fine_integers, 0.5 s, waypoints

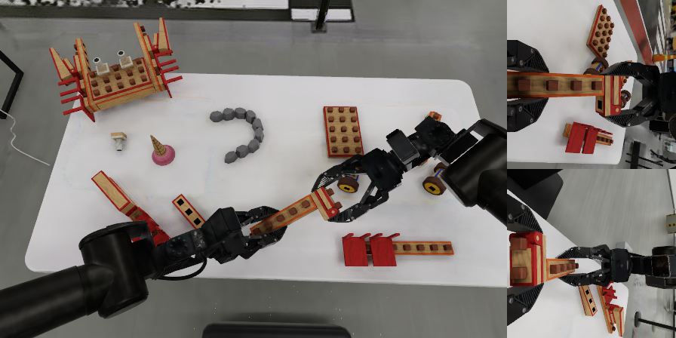R 389 -57 134, -39 77 -50, 89 45 0, 63. L 363 36 83, 37 -80 -47, -91 -42 0, 31. Camera 213 86 740, 39 1 -92, 2 -100 0
38939,-5656,13406,-11335,-18481,-6573,6332,36299,3636,8326,19458,-12375,11648,3140

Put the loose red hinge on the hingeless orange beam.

39820,-6793,14124,-11477,-18428,-6654,2240,35500,5856,6435,19784,-12402,11516,0
